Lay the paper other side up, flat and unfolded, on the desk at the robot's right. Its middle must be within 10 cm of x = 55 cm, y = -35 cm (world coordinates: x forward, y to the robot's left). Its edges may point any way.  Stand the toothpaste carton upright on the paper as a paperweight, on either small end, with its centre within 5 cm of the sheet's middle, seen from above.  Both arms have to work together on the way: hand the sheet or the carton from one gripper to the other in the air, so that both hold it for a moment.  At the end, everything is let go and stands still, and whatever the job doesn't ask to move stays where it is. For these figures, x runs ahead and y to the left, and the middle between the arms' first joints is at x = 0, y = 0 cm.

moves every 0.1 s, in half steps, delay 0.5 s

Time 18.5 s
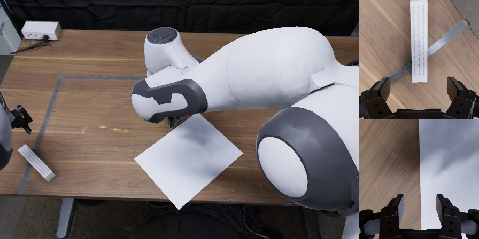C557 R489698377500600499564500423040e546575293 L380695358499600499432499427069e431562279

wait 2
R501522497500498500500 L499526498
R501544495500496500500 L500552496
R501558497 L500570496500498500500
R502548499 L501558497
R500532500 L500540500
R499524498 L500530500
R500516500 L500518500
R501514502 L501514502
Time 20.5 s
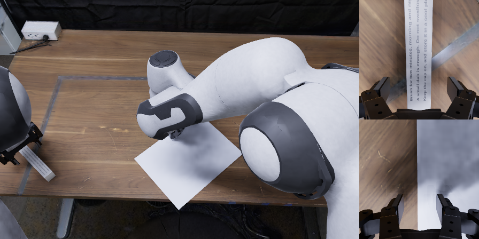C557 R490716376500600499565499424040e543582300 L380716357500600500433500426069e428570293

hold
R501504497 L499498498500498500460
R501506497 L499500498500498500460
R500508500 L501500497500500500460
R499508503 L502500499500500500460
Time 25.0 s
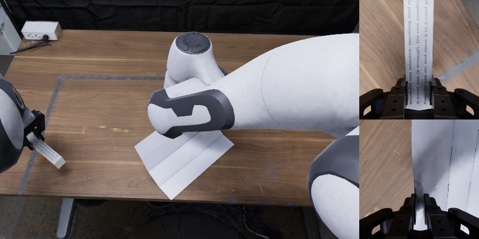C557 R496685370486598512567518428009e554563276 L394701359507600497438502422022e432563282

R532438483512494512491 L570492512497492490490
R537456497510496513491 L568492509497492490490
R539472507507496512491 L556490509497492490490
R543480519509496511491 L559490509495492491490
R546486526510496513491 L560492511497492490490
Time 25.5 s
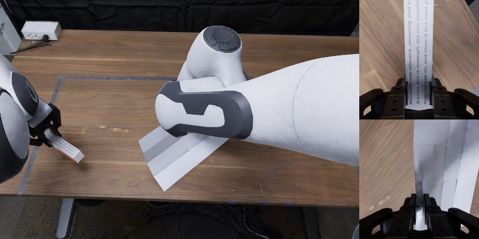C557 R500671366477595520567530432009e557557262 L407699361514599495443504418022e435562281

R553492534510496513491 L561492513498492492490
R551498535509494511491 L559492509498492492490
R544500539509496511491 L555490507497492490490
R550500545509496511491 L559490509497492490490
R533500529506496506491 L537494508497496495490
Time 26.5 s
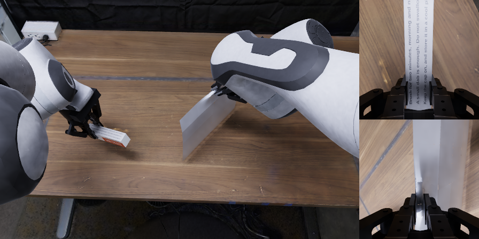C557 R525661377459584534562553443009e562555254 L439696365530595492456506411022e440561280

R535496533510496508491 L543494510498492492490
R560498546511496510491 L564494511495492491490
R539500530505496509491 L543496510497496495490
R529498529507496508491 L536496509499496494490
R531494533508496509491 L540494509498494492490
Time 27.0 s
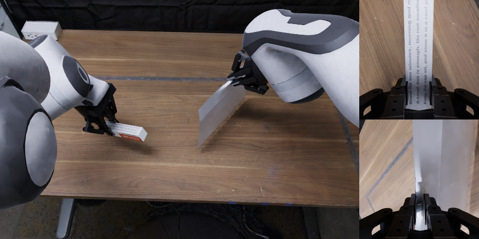C557 R536660385452579538560561448009e564556260 L450695367536593492461507408022e442562281

R549498541509498511491 L553492508498494492490
R543502533507496508491 L543494510497494495490
R520498526506498506491 L528496509499496494490
R514496520506498506491 L523498507500496496490
R520496518505498504491 L524498505498498497490
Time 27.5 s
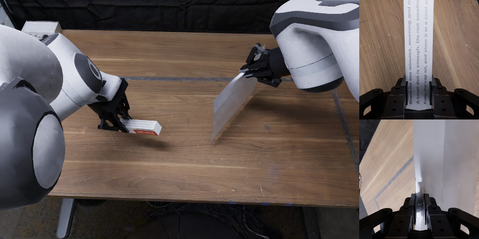C557 R547660394446573542557568453009e566558266 L462693369542591491466507406022e443562282

R518498515503498505491 L518498503499498498490
R510496513 L513498506
R506498510504498502491 L512498505500498496490
R509498511 L514498504
R509498511502498503491 L514498504
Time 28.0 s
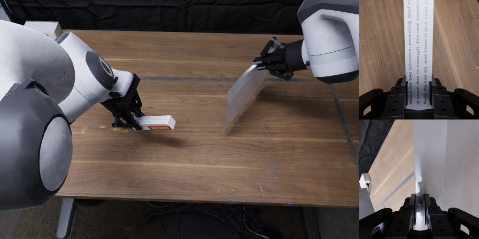C557 R556660400442568544553573458009e569560273 L472692370546588491470506405022e445563283

R511498510502498503491 L512498505499498498490
R507498508 L508498505
R500498504
R495498503
R497498502
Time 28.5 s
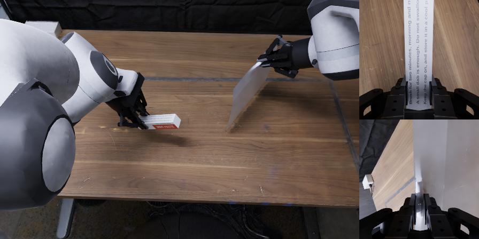C557 R559660403441566545552575459009e570561275 L475692371548587492472506404022e446563283

R497498502
hold
hold
hold
hold
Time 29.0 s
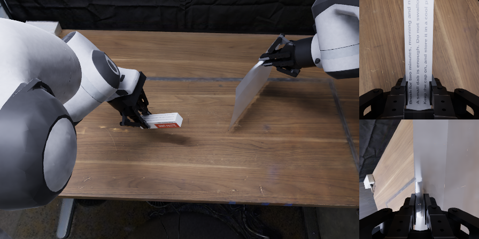C557 R561660404439566545552575460009e570562276 L476692371548587492473506404022e446563283

hold
R509506495 L510500501
R518512487 L520500502499498498490
R532524476 L535500505498496497490
R539530468503500501491 L542500508500496496490
R544534465 L550500510499494494490
R545534462 L552502509497494495490
R539528468 L544502507498496497490
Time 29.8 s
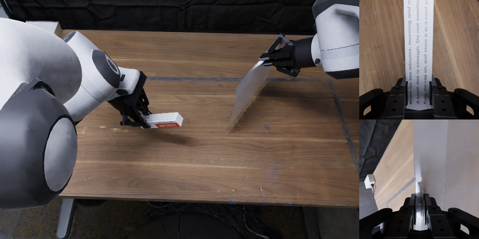C557 R561661403439565545552576460009e571562277 L477692371549587492473506404022e446563284

R539532468 L543500510498494497490
R541538467 L547498509499494494490
R546542464 L554500510499494494490
R531526477 L536502506
R527526479 L534502506499496498490
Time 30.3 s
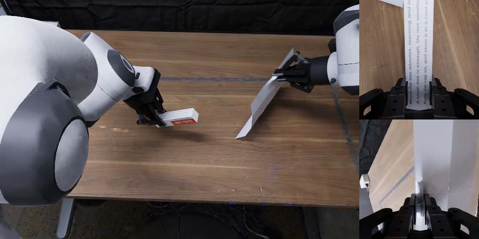C557 R572669395439565546552576461009e574562276 L489692373554584492477505403022e449565286

R533534474 L539500507497494495490
R548546463 L554500510499494494490
R531530475 L537502508
R525526479 L535500507498496497490
R530534476 L541498506497494495490
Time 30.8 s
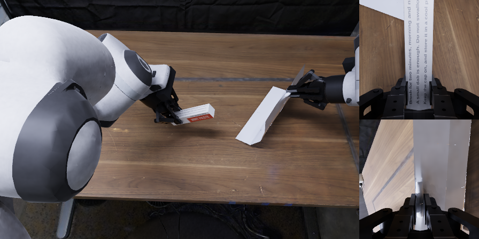C557 R583678388439564546551576461009e577563278 L501692375557582493481504402022e451566288

R548548463 L554500510499494494490
R534532475 L538502505
R526526480 L534500506498496497490
R531532477 L540498509497496495490
R546548464 L554500510498496492490
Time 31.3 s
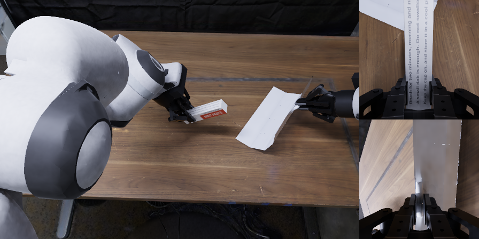C557 R591687381439565546552576461009e580565280 L511691377561579494486503401022e454568291

R533532474 L539502507498496497490
R528526481 L532502507498494497490
R527530479 L536496506498494497490
R537540471 L544500507500496496490
R530530476 L536502506501496497490
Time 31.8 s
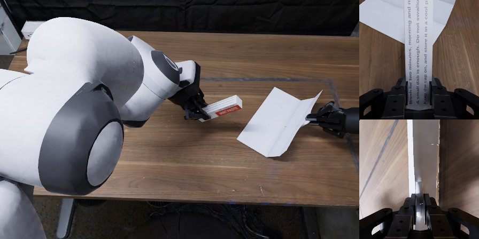C557 R600695375439565546552576461009e584568284 L521691378565576495489502401022e456570293

R517512490 L519500505
R510512489 L514498504499498498490
R512514488 L515500503
R515516486 L518502503499498498490
R511510491 L514500504
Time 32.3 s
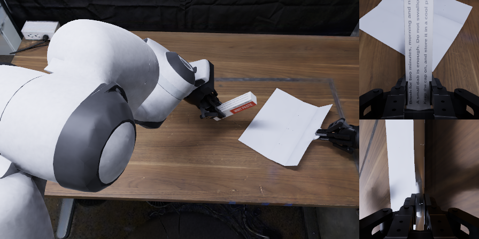C557 R610706367439564546551577461009e591573288 L533692380568573496493501400022e459573296

R508508493 L511500503
R508508493 L511498503499498498490
R511510491 L511500503
R510510489 L511500503
R505506492 L505500501
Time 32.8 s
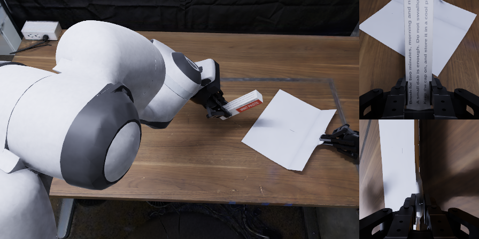C557 R614709364439564547551577461009e593575290 L538692380570572496495500400022e461574297

hold
hold
hold
hold
hold
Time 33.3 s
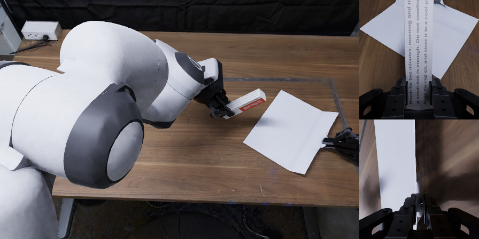C557 R616711363439564547551577461009e595576291 L540691381571571497495500400022e461575298

hold
R500498500501500502517
R500498500501500502517
R500500500500500500516
R501500502500500500507
hold
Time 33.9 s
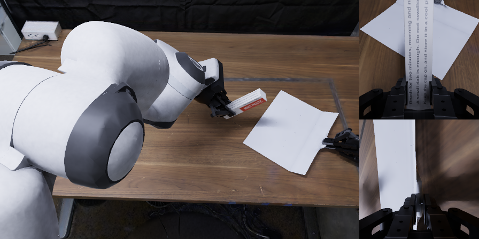C557 R616712362439564546552576461009e595577291 L540692381570571497496500400022e462575298

hold
hold
hold
hold
hold
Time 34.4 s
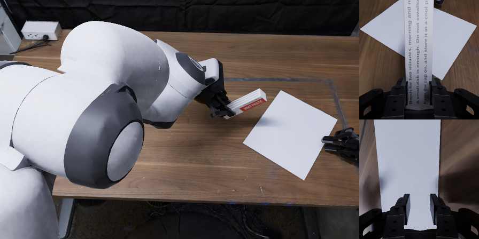C557 R616711362439564546551577461026e595576291 L540692381570571497496500400022e461575298

hold
R502478496498500501508
R505454492497502502508
R499432494486508504511
R487430494475512505506
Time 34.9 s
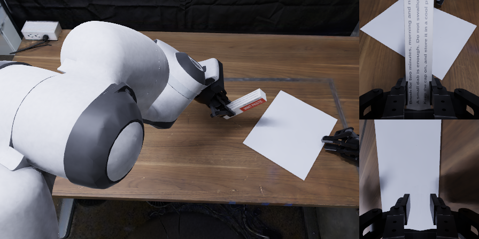C557 R616711362439564546551577461026e595576290 L540691381570571497496500400022e461575298

R474440499469512507510
R473446502467514508506
R474448499468516509510
R472446500468516509506
R460448507467514508508
R453454514467514508500
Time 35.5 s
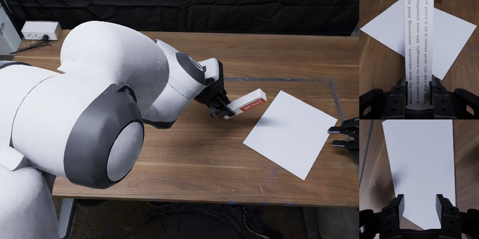C557 R615698362439567542545573448041e590569283 L540691381570571497496500400022e461575298

R443462522470514508500
R443468522472512507500
R456478516480508505500
R456476519481510504500
R449474521478512506500
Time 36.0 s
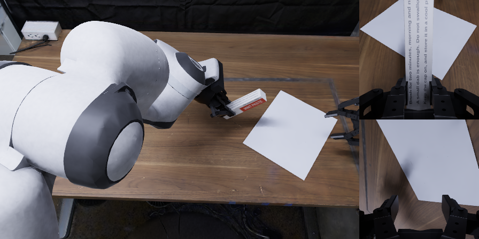C557 R606684363438573529530556423055e584563276 L540691381570571497496500400022e461575298

R449474521480508505500
R449474523479510508500
R449476521476512507500
R452478521480508505500
R451478524481508504505
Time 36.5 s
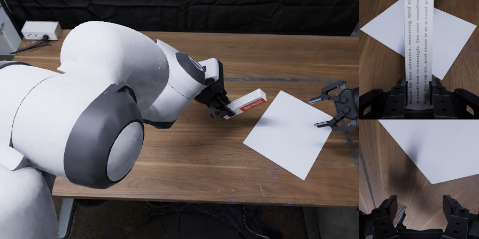C557 R593677369436574519517539409056e579562275 L540691381570571497496500400022e461575298

R457480518481510507505
R461480516482508506500
R469484514488506503500
R476490510490506503500
R482492508492504502500
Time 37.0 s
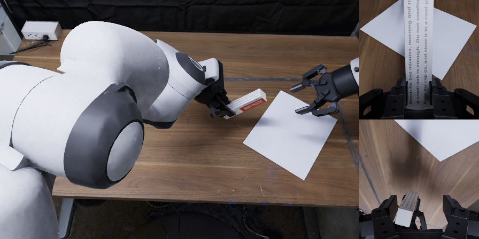C557 R579671375433574510507520402057e576562276 L540691381570571497496500400022e461575298

R482492508493504504500
R483492510495504503500
R485494506495502503500
R487494505496502500500
R485494506496502500500
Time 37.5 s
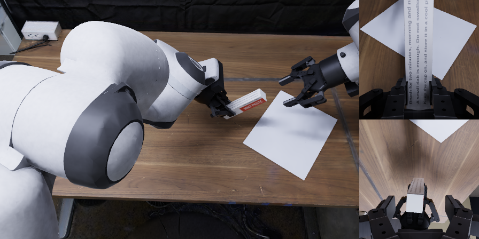C557 R571667378431572505500507400061e575563277 L540691381570571497496500400022e461575298

R487494505496502500500
R493496504
hold
hold
hold
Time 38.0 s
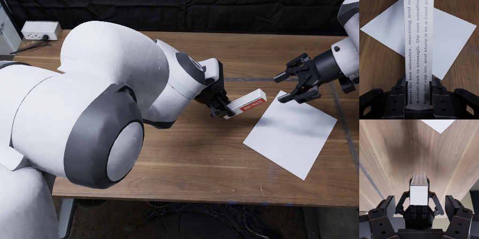C557 R567665380430571503497502400061e574563278 L540691381570571497496500400022e461575298

hold
hold
R479516501
R463530501
R462536502
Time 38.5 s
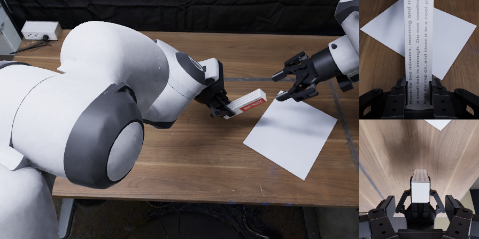C557 R566664380430571503497500400061e574563279 L540691381570571497496500400022e461575298

R474528504
R485516502
R482516501
R482516501
R489510502
R492508502
R492510502
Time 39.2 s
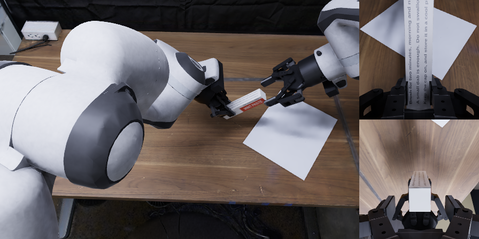C557 R560670380430571502497500400061e573564280 L540691381570571497496500400022e461575298

R488514503
R488514503
R491508501
R496504500501502502460
R498502501501502502460
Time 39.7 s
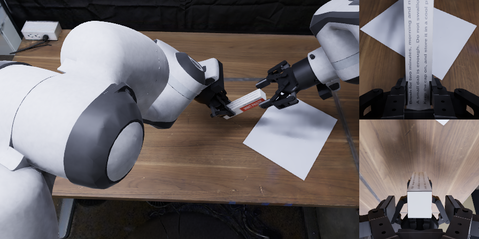C557 R556673380430571502497500400061e572564281 L540691381570571497496500400022e461575298

R500500500500500500460
R500500500500500500460
R500500500500500500463
R500500500500500500472
R500500500500500500475
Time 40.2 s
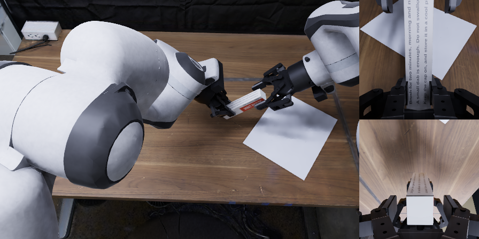C557 R554675381429571502497500400057e571565282 L540691381570571497496500400022e461575298

R500500500500500500476
R500500500500500500476
hold
hold
hold
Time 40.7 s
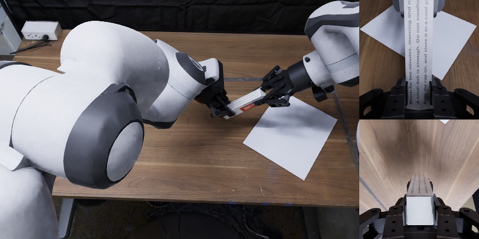C557 R554675380429571503496500400024e572565282 L540691381570571497496500400022e461575298

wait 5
L500500500500500500534
L500500500500500500534
L500500500500500500534
L500500500500500500525
L500500500500500500517
L500500500500500500508
hold
hold
hold
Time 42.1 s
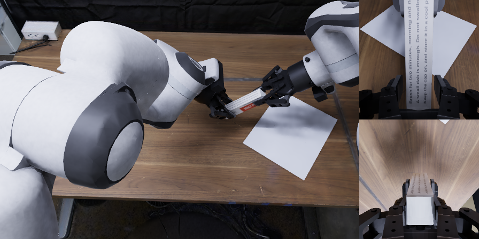C557 R554675381429571503496500400024e572565282 L540691381570571497496500400043e461575298

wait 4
R516502500501500490490 L486484499
R534506499499500479490 L470470501
R549504497500500472490 L453454500500500500511
R552504493499500470490 L448450498500500500511
R543506493497502476490 L461464497500500500508
R545506494498500473490 L464466498498500501505
R558508496499500466490 L462464499498500501505
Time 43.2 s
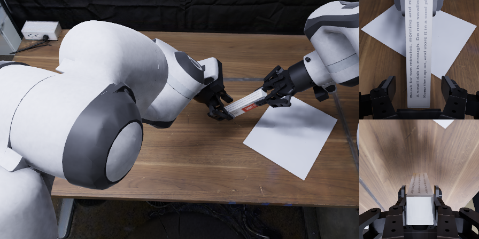C557 R556676381431572503497501400024e572565282 L540691381570571497496500400056e461575297

R570508493499502459490 L472472500
R567508491498500462490 L489490497
R566508494498500462490 L507510496
R562508496499500466490 L504506500
R539504496498500478490
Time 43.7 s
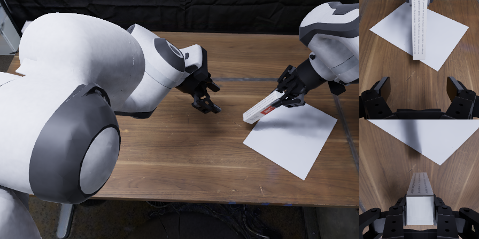C557 R570678380454589502497501400024e571563279 L528679382571571497496500400070e456568291

R527510495500502484490
R528512497500500484490
R528516497499500482490
R518512499498502489490
R510510501
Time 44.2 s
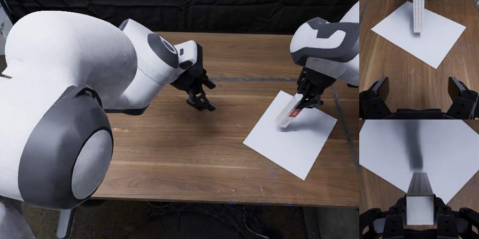C557 R587680379486599501497501400024e570562276 L525676382570571497496500400072e454567289

R506512499501500497490
R504516500
R503516501
R503514501
R504514500501500497490
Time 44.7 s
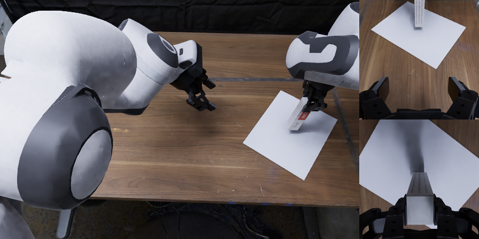C557 R593683378498600500497500400024e569562277 L525676382570571497496500400072e454567288

R503510501
R503504501
hold
hold
hold
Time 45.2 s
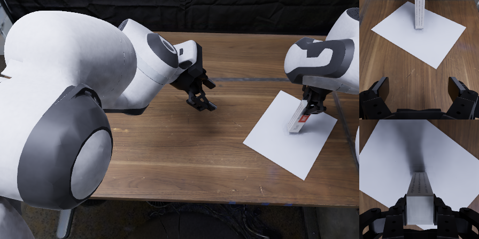C557 R594686378499600500497500400024e569563279 L525676382570571497496500400072e454567288

hold
R499504498
R499508498
R500512500
R501514502
R499514503
R498512501
R500500500
hold
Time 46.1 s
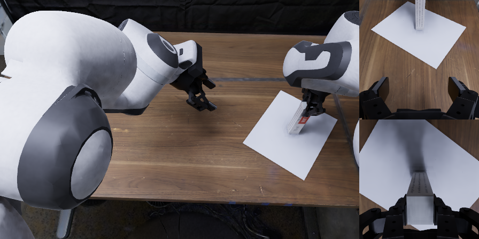C557 R594688378500600500497500400024e569563280 L525676382570571497496500400072e454567288

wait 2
R500500500500500500536
R500500500500500500536
R500500500500500500536
R500500500500500500527
R500502500500500500517
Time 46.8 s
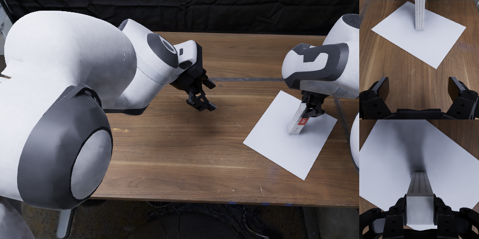C557 R594690378500600500497500400024e569564281 L525676382570571497496500400072e454567288

R500502500500500500508
hold
hold
hold
hold
